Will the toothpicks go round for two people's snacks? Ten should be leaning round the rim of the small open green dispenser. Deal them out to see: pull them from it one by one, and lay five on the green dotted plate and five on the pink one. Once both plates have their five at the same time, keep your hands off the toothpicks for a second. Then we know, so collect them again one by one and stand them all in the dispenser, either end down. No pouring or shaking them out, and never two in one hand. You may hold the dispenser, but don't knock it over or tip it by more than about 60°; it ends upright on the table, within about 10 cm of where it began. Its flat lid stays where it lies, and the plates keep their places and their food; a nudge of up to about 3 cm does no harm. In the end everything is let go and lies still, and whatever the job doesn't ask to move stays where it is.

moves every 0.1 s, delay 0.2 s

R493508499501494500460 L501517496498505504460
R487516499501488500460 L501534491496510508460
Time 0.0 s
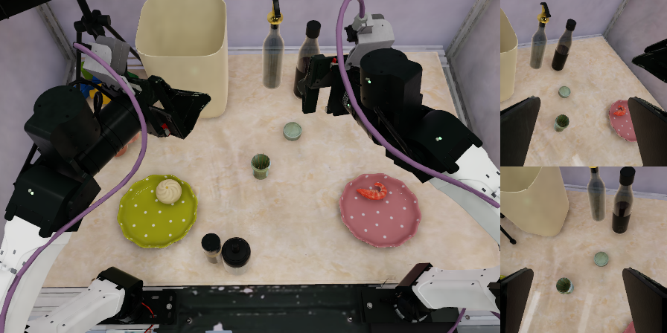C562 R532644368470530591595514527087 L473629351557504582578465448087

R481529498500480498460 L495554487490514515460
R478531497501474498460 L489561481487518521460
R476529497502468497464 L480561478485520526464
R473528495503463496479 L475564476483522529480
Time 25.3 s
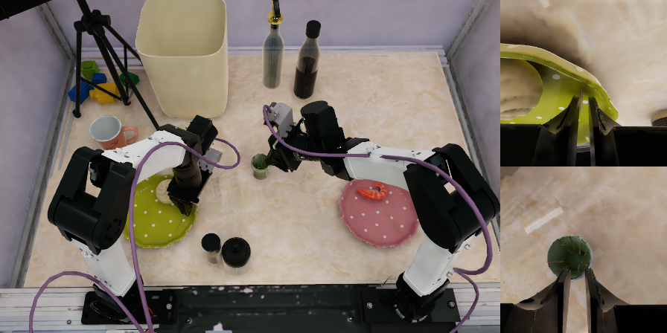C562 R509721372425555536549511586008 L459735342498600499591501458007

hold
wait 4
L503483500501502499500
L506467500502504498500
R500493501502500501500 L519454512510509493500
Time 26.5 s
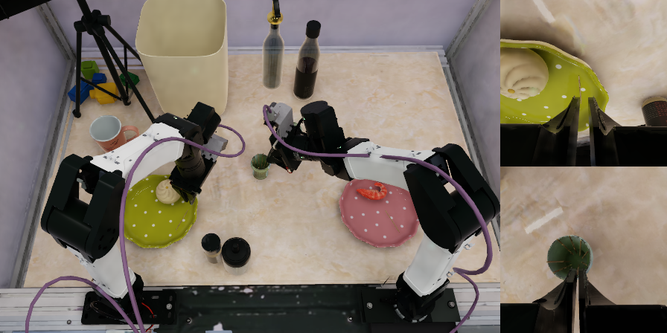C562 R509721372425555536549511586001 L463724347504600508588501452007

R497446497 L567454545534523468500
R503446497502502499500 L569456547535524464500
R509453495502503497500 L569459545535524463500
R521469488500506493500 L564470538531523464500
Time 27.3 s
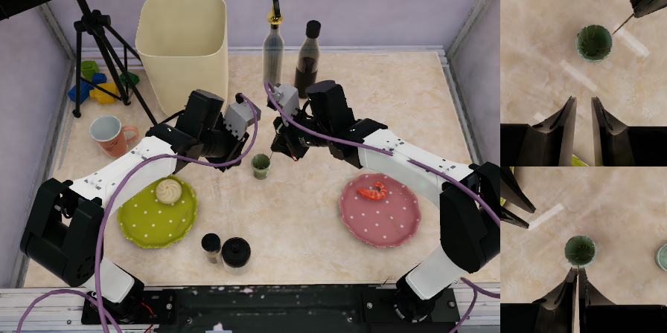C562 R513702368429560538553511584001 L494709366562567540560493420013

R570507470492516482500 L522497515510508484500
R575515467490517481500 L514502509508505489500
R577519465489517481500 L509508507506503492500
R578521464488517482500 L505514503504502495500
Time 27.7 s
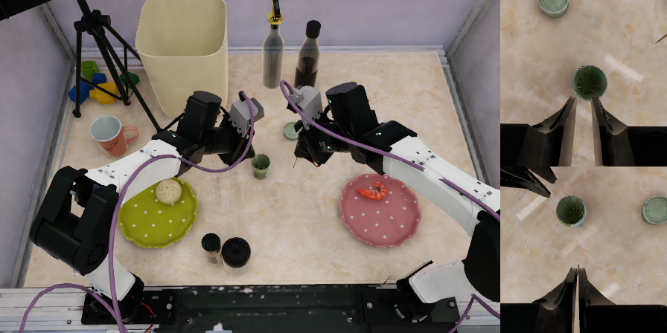C562 R529699361442569543565508576001 L500710371573555540553492415013

R577521463488516482500 L503516500502502496500
R574521465489515483500 L503509500502502496500
R570521466489514484500 L503502500503502496500
R565523470490512485500 L503498501503502496500
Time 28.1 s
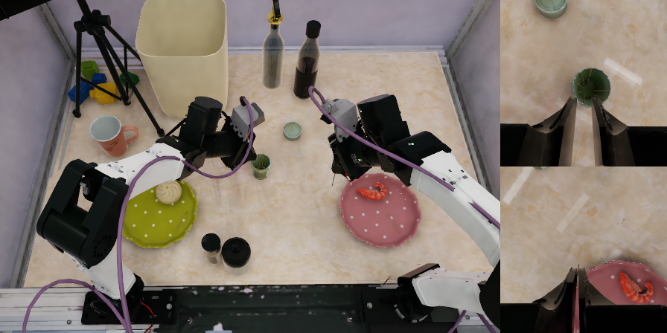C562 R550703353459580543578507562001 L500716371573555539552491415013

R561526473490511486500 L503497500503502496500
R553529476491509488500 L503497500503502496500
R546531478492508490500 L503497500503501496500
R534527481494506492500 L503497500503501496500
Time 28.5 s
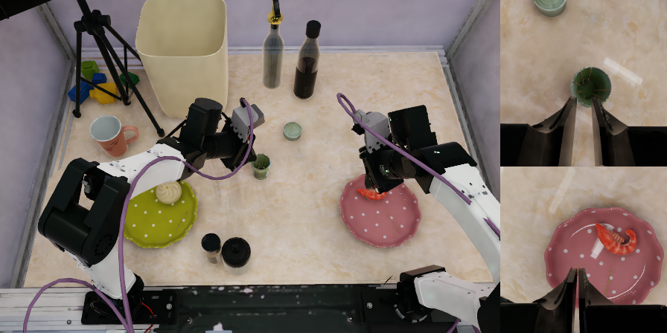C562 R567709347473587541587504549001 L500716371574555539552491415013

R525522484495504493500 L502498500503501496500
R516513490498501495500 L502497500503501496500
R511507494500500496500 L503495502502501497500
R508503497501500496500 L503494503502501497500
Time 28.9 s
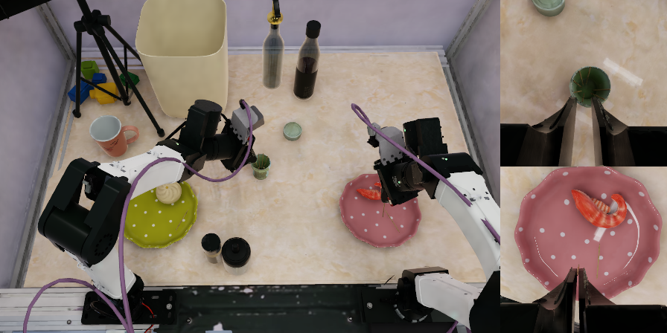C562 R575716342479591536590504543001 L500717371575554539551491415013

R506502498501499496500 L502495502
R506502498501499496500 L501496501
R506502498501499497500
R505501498501499497500
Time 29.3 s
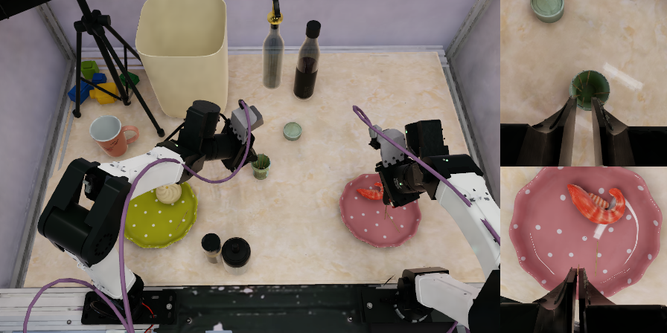C562 R576717342480591536590503543001 L501716371576551540550491414013

R504501499
R503500500
hold
hold
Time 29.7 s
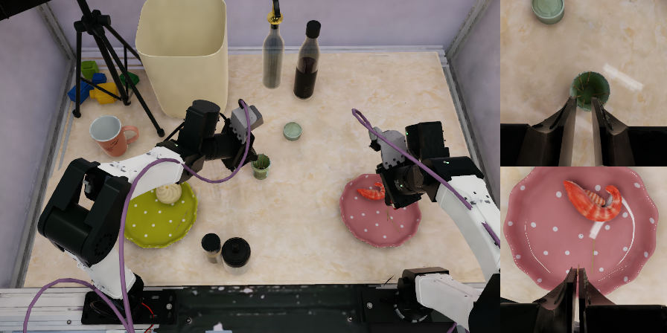C562 R577717341482591536590500544001 L501716371576551540550491414013

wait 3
R502506497494501497500 L499502500
R504511495488503494500 L499503500499499501500
R504518493479503490500 L498506500498499501500
R503519492472502487500 L498508500498499502500
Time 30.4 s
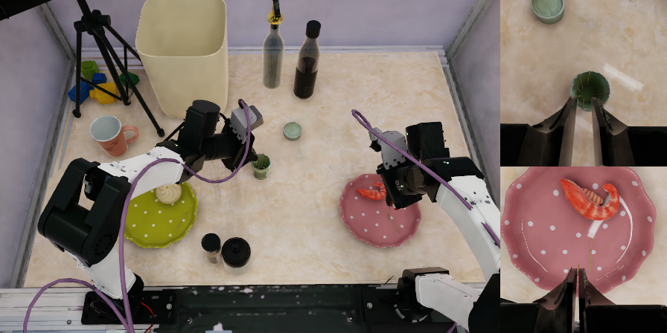C562 R578718341485593534590499543001 L501716371576551539550491414013

R499519498472501487500 L498511500497499502500
R497519502473501487500 L498513500497499502500
R494523507482501491500 L498514500496499502500
R492529511490501495500 L498516500496499503500
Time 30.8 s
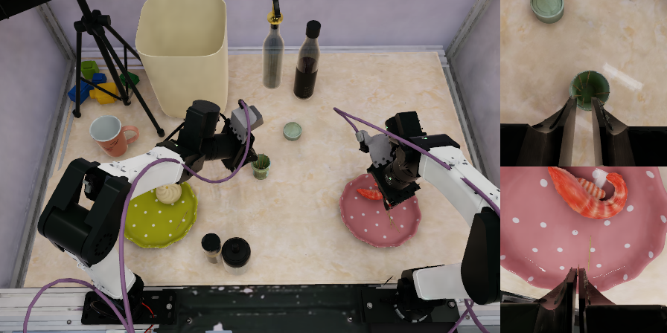C562 R578725342495599509590500543001 L501716371576551539550491414013

R493527505495501498500 L498515500496499503500
R495523501497501499500 L498513500497500502500
R496516497497501499514 L498511500498500502500
R496512494497500499508 L499509501
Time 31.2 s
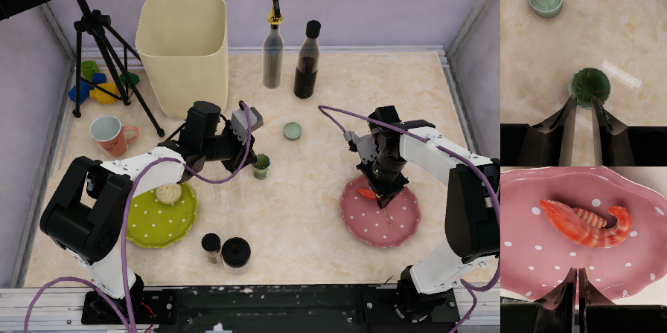C562 R577732345499600501590500543001 L501718371576553538550490414013

R496508494496500499507 L499509501
R497504494497500499500 L499509500
R497503495497500499500 L499509500
R497503494497500499500 L499507501
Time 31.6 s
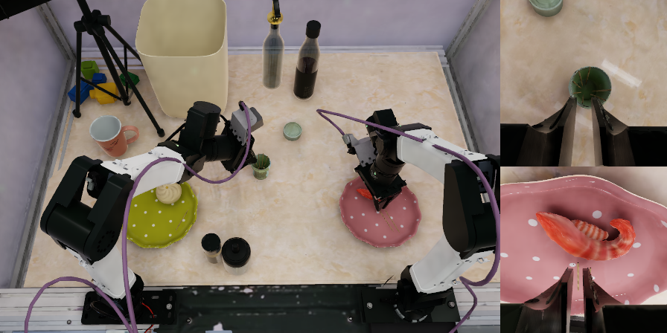C562 R577734345499600501590500543008 L501719371575553538551490414013

R497503494496500499500 L499504501
R497503493496500499500
R497502493496501499500
R498501494497501499500
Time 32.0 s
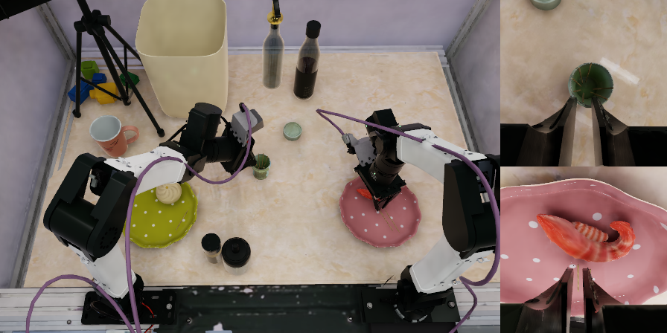C562 R576735345499600500590501544008 L500721371575555537551489415013

R500499496
R501499496
R501499497
hold
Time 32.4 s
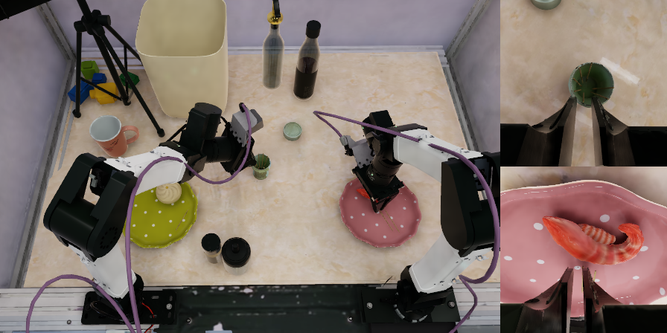C562 R576735344500600499590501543008 L500721371575555537551489415013

hold
hold
L501498501
R500499502
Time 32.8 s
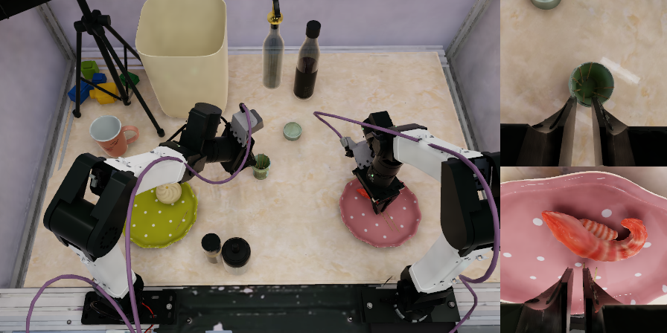C562 R576735343500600497590501543008 L500721371575555537551489414013

R500499502
R500499502
R500499502
R500499502
R500499502
R500499502
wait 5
L500500500500499500487
L499500500499499500487
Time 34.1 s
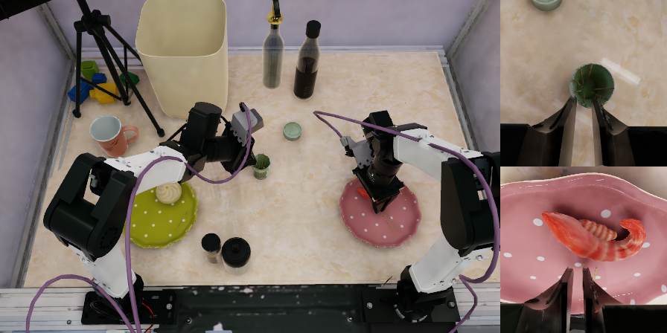C562 R576735344500600498590501543008 L500721371575555537551489414013

L499500500500499500493
hold
hold
hold
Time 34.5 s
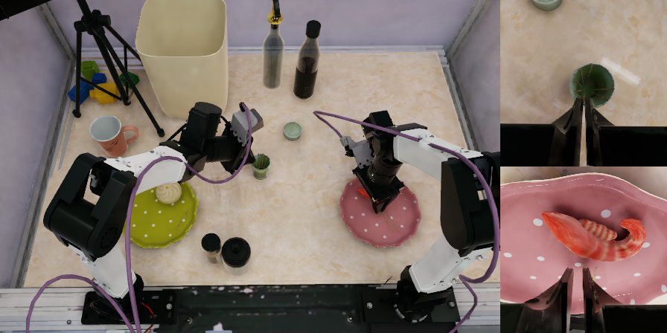C562 R576735344500600498590501543008 L500721371575555538551489414000

R496487498
R492473497
R481463504507498503500
R470457511513497505500
R458458517520495508506 L500493501501500499500
R450461522523495510506 L500486501503500498500
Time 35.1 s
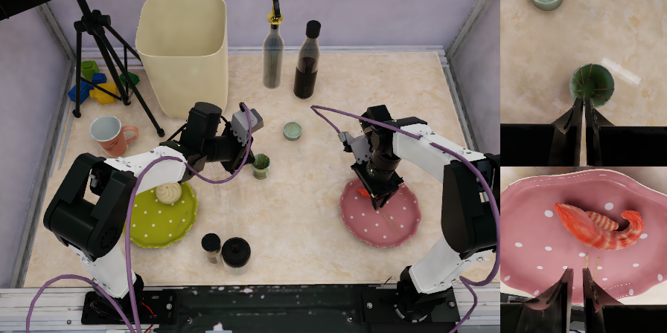C562 R572728345499600502589500545008 L500721371575555538551489415000

R441465525526493512505 L502478497501500499500
R435466531529492514500 L504471492498500501500
R427464537533491518500 L504462492497500501500
R423461542535490520500 L504456494
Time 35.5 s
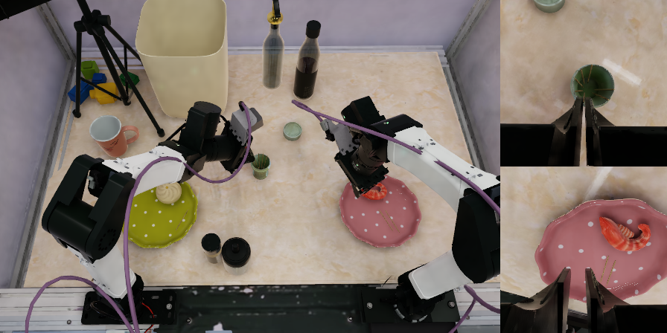C562 R557718349490597521584497555013 L500718371574555539552490415000

R420461543536490523500 L497459491497499503500
R419463543537489524500 L490466488496497505500
R421468539535489525500 L478478480494493509500
R425474534533488525500 L469488473492490512500
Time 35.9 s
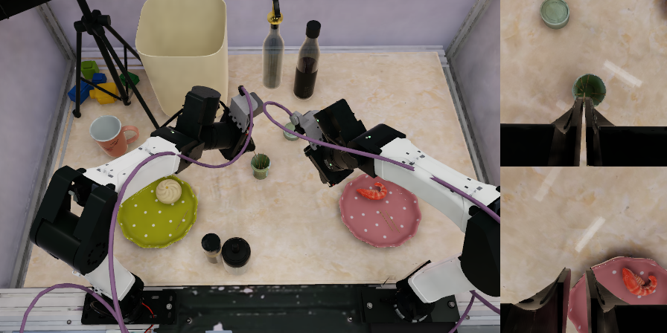C562 R536711357471585543576493565013 L499704372573555541554491416000

R432480529529489523500 L457498466490486516500
R436484526526488522500 L450504461488483518500
R445491521522489518500 L443513456486481519500
R452494517518490516500 L438522451483480520500
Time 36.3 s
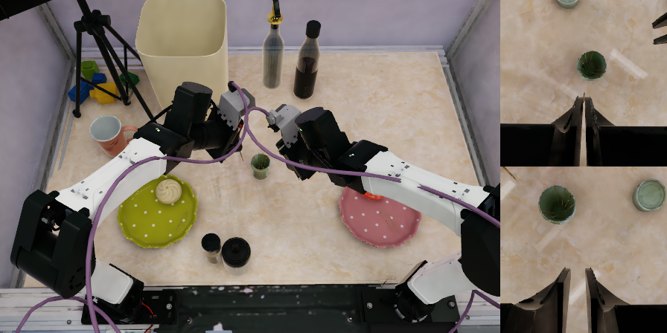C562 R517709364451567556570491571013 L489698365561564547564495424000

R463492512515492513500 L436532448480480520500
R470491509512493512500 L435535448479480520500
R479497506509495509500 L438535453480480518500
R485505503507496508500 L440534457482480516500
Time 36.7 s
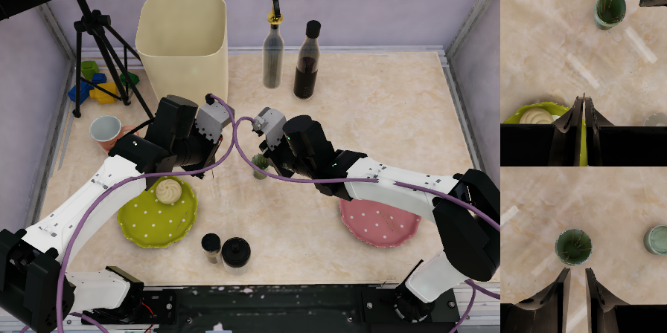C562 R508711367443557559566489574013 L474700353541577548578498437000

R489512500505497505500 L448537464484483513500
R492515498504497504500 L455541468486485510500
R491507499504497504500 L466539473487489507500
R491499499504497505500 L475535477489492506500
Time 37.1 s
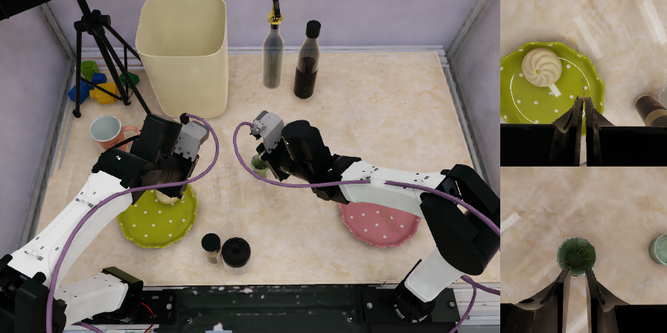C562 R507716367442556559566489575013 L458708344523587544588501452000

R491494500504497505500 L486522485492496503500
R491493500504497505500 L493514490495498502500
R491493499504497505500 L496508493497499501500
R492493499504497505500 L497507493497499501500
